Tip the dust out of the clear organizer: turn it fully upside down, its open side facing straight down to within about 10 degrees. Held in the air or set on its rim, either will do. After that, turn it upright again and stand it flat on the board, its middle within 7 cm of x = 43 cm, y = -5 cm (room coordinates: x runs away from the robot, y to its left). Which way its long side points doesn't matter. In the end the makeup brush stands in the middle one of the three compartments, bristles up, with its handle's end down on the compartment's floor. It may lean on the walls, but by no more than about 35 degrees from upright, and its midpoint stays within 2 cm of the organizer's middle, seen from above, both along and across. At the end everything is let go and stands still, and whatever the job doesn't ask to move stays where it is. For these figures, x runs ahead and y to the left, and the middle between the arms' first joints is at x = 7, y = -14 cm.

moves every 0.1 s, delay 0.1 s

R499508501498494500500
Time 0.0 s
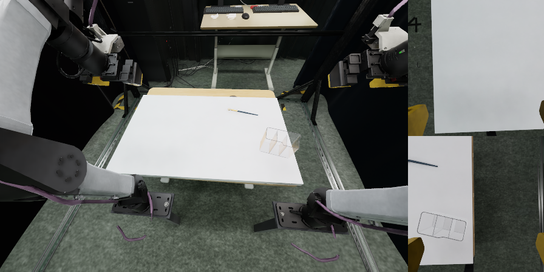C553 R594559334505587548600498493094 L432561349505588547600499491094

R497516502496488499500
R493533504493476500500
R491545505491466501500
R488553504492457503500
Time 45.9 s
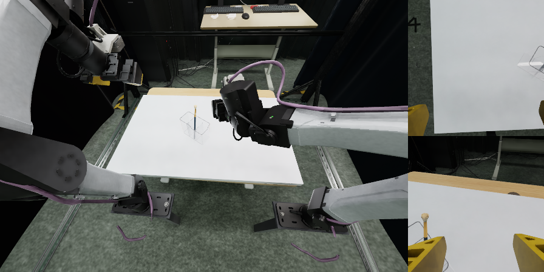C553 R513582350485538591599500516056 L433561349505588547600499491094

R502499498
R501498499
hold
hold
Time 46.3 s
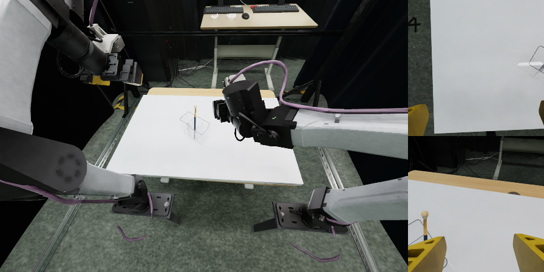C553 R514582349484538591598500518056 L433561349505588547600499491094

hold
hold
hold
hold
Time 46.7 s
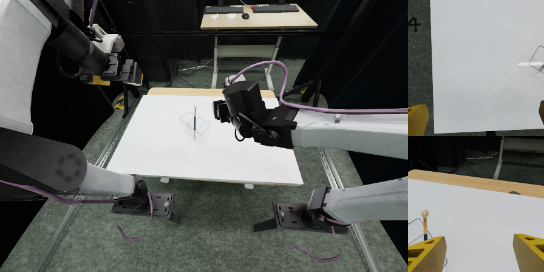C553 R514582349483538591598500518056 L433561349505588547600499491094

hold
hold
hold
hold
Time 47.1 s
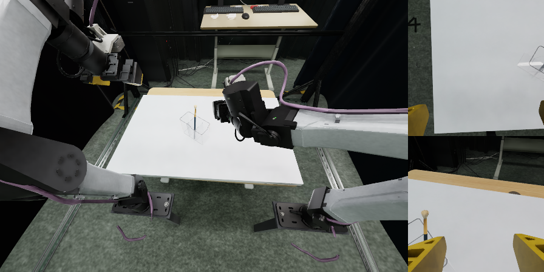C553 R514582349483538591598500518056 L433561349505588547600499491094

hold
hold
hold
hold
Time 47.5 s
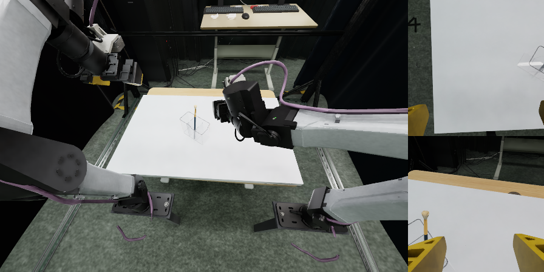C553 R514582349483538591598500518056 L433561349505588547600499491094

hold
hold
hold
hold
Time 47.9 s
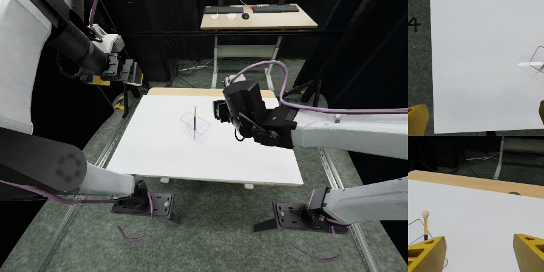C553 R514582349483538591598500518056 L433561349505588547600499491094

done
